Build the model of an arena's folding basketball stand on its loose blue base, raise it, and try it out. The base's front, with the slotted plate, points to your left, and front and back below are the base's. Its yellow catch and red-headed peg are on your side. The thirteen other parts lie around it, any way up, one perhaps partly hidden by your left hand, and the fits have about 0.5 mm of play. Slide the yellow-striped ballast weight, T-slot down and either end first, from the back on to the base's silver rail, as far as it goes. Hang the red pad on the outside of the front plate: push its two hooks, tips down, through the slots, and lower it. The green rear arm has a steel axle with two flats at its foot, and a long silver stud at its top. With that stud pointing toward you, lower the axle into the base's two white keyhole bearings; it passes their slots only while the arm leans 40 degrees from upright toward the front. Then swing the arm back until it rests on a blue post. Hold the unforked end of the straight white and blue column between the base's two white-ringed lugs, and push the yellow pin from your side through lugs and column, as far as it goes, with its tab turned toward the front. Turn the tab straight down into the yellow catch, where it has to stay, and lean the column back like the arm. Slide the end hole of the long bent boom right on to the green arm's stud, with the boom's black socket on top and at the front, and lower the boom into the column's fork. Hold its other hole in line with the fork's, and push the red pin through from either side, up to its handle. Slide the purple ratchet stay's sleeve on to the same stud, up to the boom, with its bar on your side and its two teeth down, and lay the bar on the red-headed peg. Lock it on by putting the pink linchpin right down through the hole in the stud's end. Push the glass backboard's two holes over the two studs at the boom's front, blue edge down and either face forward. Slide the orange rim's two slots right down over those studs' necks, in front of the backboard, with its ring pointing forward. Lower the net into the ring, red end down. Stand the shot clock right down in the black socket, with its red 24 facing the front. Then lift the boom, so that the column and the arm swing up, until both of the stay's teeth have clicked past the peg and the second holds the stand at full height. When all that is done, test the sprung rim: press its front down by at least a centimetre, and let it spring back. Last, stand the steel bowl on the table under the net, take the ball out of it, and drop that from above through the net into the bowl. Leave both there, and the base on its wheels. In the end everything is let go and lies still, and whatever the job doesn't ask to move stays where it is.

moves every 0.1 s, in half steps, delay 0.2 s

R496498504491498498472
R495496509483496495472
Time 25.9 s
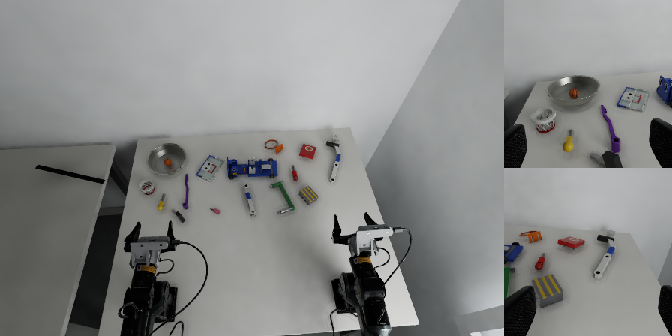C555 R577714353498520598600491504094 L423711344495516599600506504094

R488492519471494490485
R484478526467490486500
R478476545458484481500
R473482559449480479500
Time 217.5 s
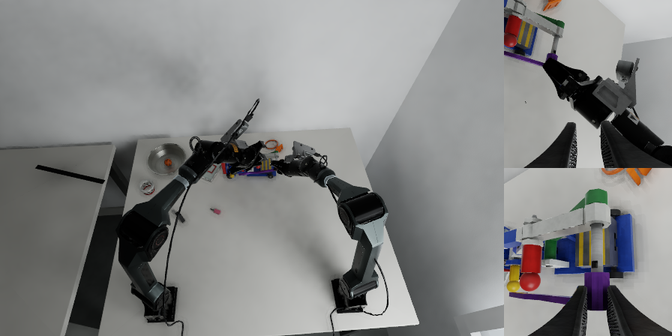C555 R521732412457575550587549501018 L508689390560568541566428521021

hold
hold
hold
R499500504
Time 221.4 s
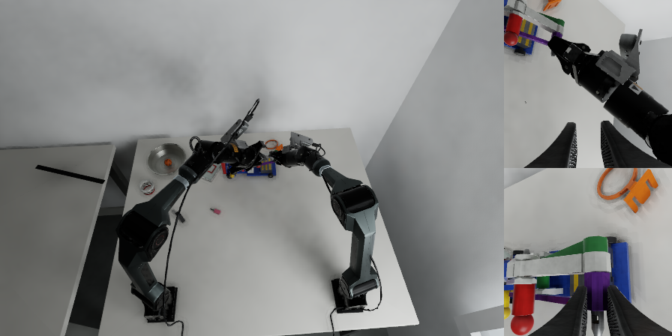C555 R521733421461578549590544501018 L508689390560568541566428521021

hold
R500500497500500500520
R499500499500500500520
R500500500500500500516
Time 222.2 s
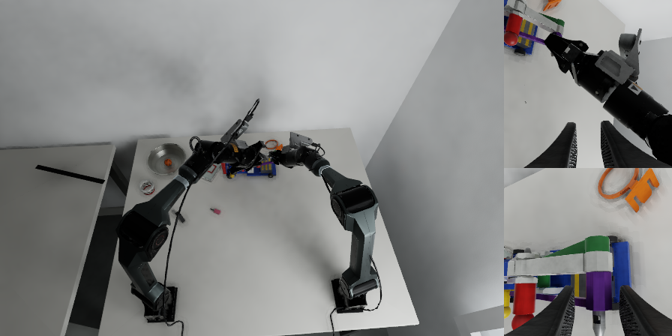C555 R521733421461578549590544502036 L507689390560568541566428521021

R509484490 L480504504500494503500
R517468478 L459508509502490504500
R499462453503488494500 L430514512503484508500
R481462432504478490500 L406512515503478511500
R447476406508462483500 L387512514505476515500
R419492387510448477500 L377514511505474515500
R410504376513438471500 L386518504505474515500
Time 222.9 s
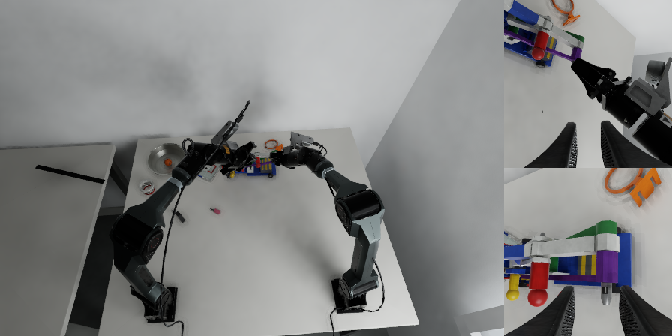C555 R519727413460578547591540511036 L495691393553570547568431527021

R413508376516436471500 L397518501505476515500
R418514385517436472500 L415518499505480512500
R418520397516436474500 L428516497503484511500
R411532417517436475500 L440516497502488510500
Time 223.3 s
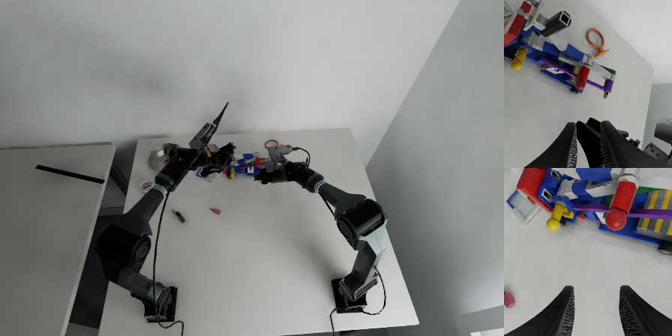C555 R503727392456581537585526546036 L479694393542573555568435534021

R404540430516436477500 L449514497502490510500
R398556449514440478500 L464512498502492507500
R395566461513444480500 L477510498500496506500
R408564471510452482500 L486508501
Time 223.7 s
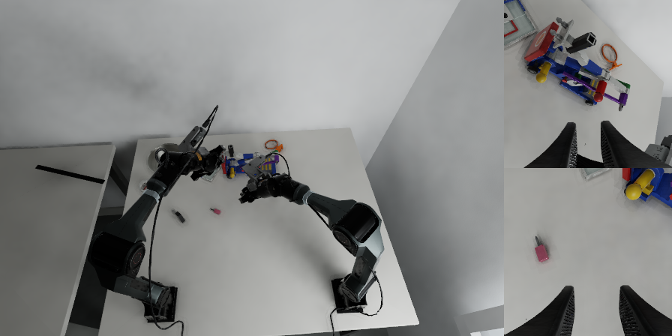C555 R490730380453583530569513572036 L472695393537573557568437536021

R422558473511458485500 L490506502
R439548478508468488500 L492508500
R451542483505474491500 L492508500
R464536492503484494500 L492506500
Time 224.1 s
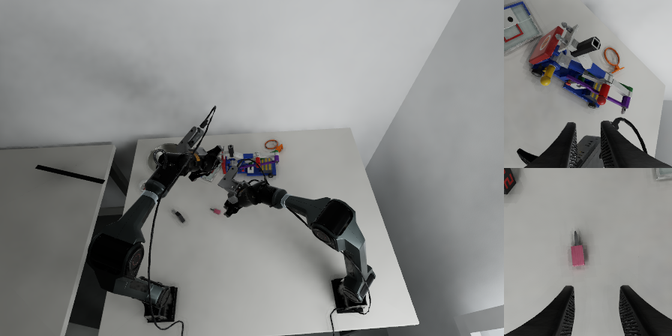C555 R474741374454586521546503589036 L471695393536573558568437537021

R476534500503490497500 L494506500
R487522502 L497504500
R493512502
R494500503
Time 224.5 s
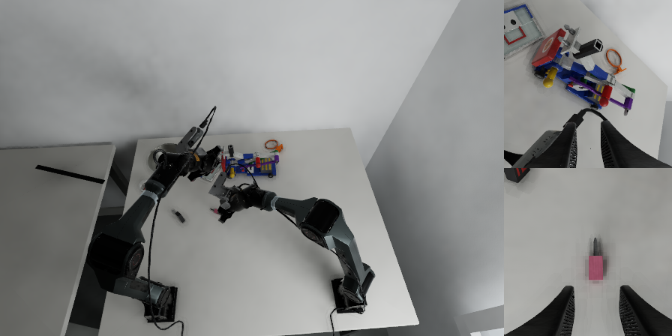C555 R470747373455587519539500592036 L470695393535573558569438537021

R494494503
R494494503
R494496503
R496496502
R497498503
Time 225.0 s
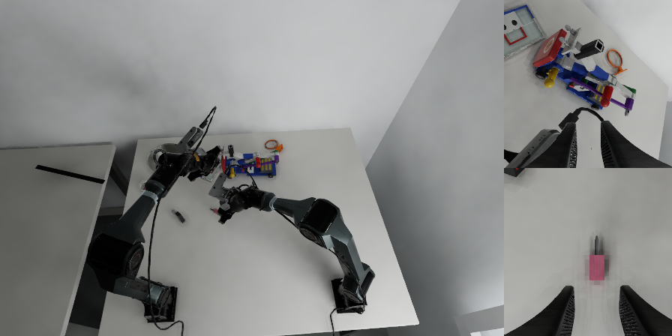C555 R470748373455587519538500592036 L470695393535574558569438537021

hold
hold
hold
R496508502500500500496
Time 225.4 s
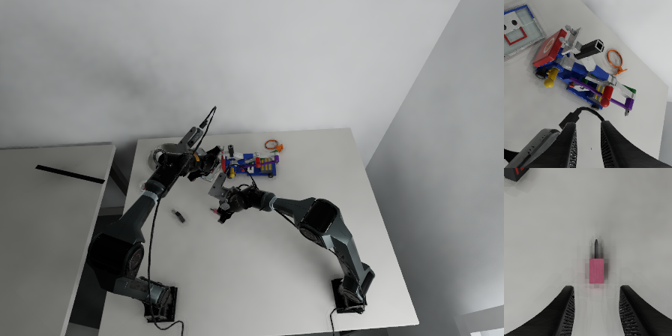C555 R469747374454587519538500592036 L470695393535574558569438537021

R490518505
R486526506
R485530505
R489520503
R490516502
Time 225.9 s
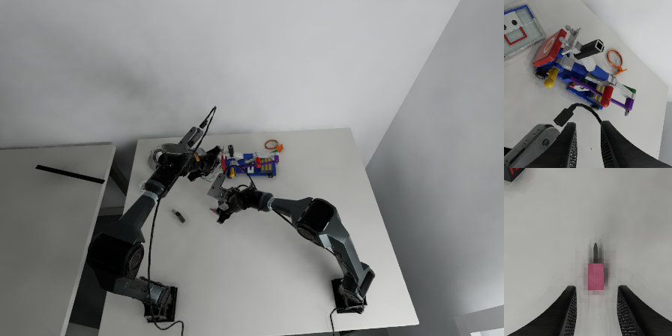C555 R467751374454587519538500592033 L470695393535574558569438537021

R490512505
R490512505
R492514503
R492514503
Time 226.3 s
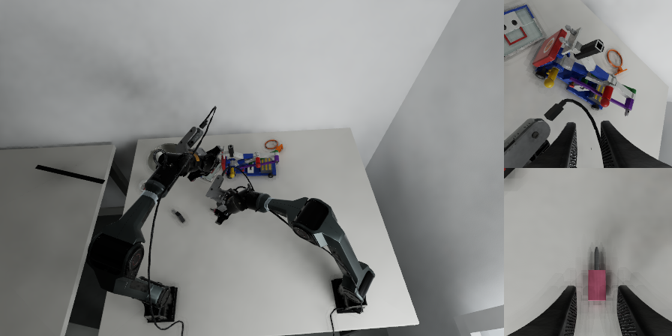C555 R466753375454587519538500592033 L470695393535574558569438537021

R490514502
R492510503
R494504500
hold
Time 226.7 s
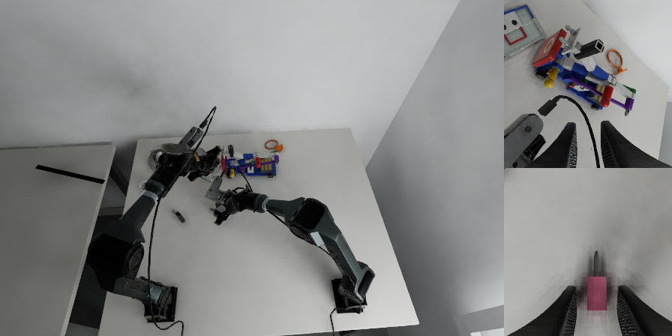C555 R465757376454587519538500592033 L470695393535574558569438537021

hold
hold
R501498499500500500467
R500498500500500500467
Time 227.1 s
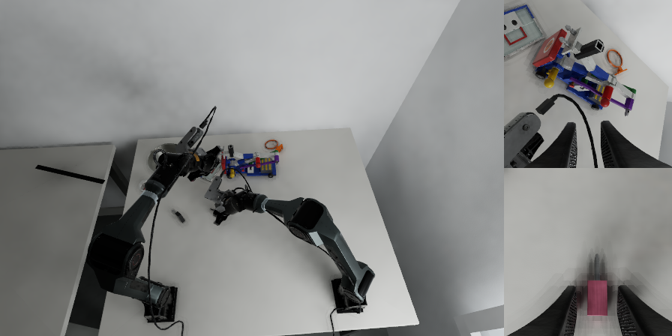C555 R464757376454587519538500592033 L470695393535574558569438537021

R500500500500500500482
R500500500500500500488
R500498500500500500488
R500498500500500500488
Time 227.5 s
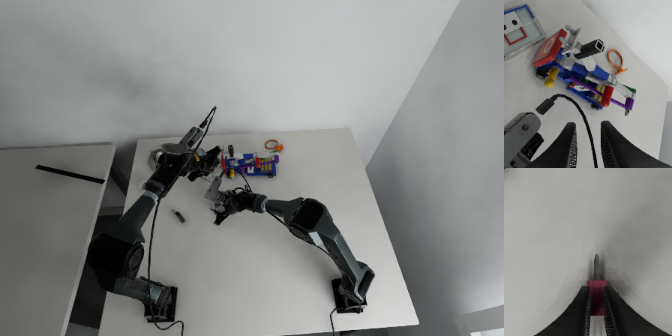C555 R464757376454587519538500592013 L470695393535574558569438537021

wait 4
R501480499 L504502504502506504500
R503460497501498499490 L508504510503514508500
R510458495508486491490 L514506518505526515500
R515458492515472486490 L521508524507536519500
R524470489523458480490 L528508531511546521500
R530480487528450474490 L533510535514554523500
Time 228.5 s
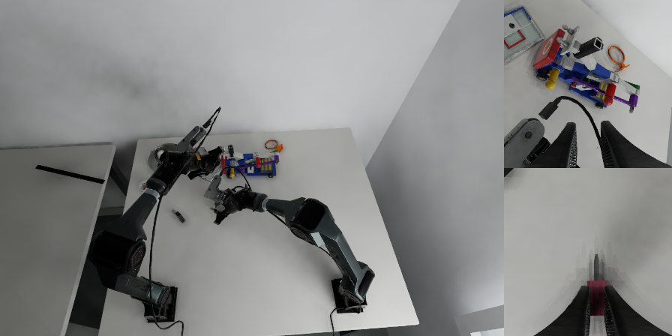C555 R465753375456588519534497594014 L471697394535575556577443529021

R536488484531444472490 L539510538517560523500
R542496484531442469490 L540510536518564525500
R548496492531442466490 L540508536521564522500
R551496500532444464490 L540506536522564520500
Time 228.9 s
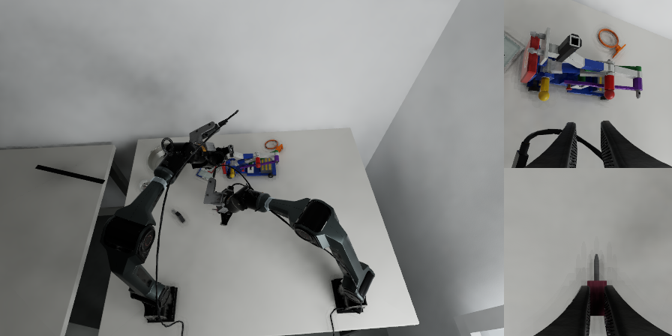C555 R469750374461590521505479598014 L476700400541577549588453499021

R562494515533446460490 L541504535526564516500
R569492528535450459490 L541502532526566513500
R582490544537454456490 L543500530529566510500
R589486556539458454490 L544496529530566508500
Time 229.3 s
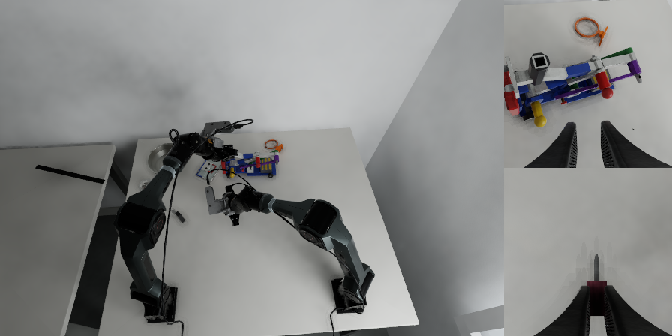C555 R476749375469591526474466590014 L480704406547577543588465467021

R597482569539462451490 L542492525530560506500
R600476574541464448490 L541490521530556503500
R605470581541466446490 L536484514527548500500
R608466584542468444490 L534480510524542497500
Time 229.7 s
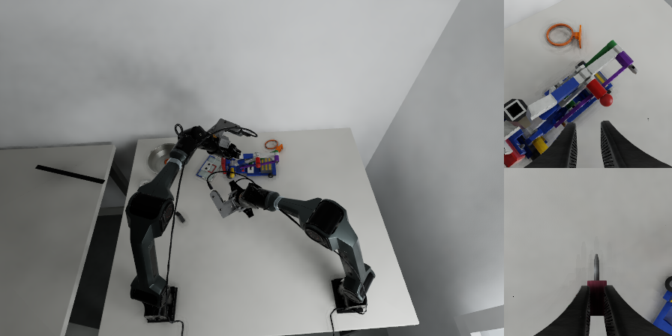C555 R487745384480590539446457572014 L485709412555575536573478435021

R611458586541472443490 L530476506520534496500
R611452586542474441490 L528472501517530493500
R610446584542476438490 L524470497515526492500
R610440581542476436490 L524468495512522492500
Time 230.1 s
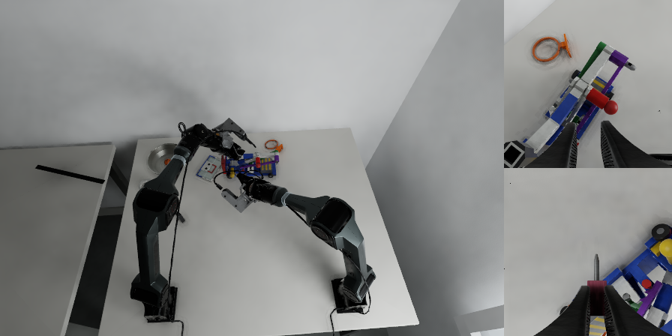C555 R500738398492582556423459549014 L488712416560573533558489419021

R603440574539480439490 L521466492508516491500
R598438567537484439490 L518464489504510490500
R586444556533488446490 L516462485502508489500
R579448547529492450490 L516462485502506489500
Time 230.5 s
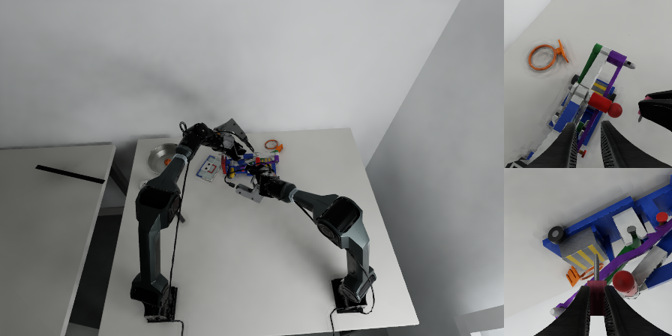C555 R513727411502567574407474526014 L489713418562572531551494414021

R570458539523494456490 L515460486502506489500
R564466534522498461490 L513462485501506490500
R555486525517502467490 L512466487502504491500
R549502517514504472490 L508470491503502494500
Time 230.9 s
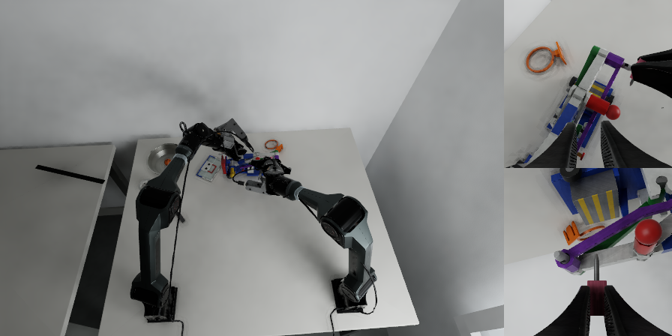C555 R518720417505557582402487515014 L490712417564571530549492413021

R545506513510508480490 L505478494
R543506512508508483490 L501490496
R540502512506510484490
R537502512506510484490
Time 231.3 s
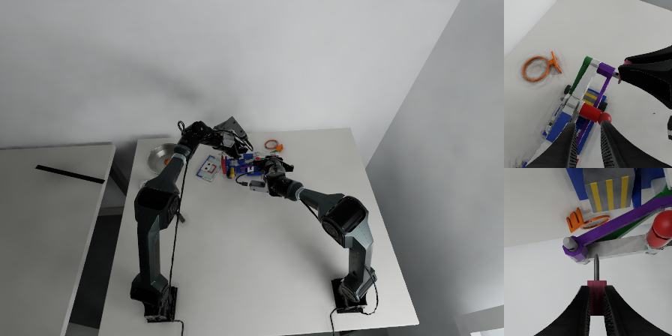C555 R519720418506554584401491513014 L491708416566569530548492413021

R536502511506508484490
R536502511506508484490
R534502510505508486490
R527502506502508489490
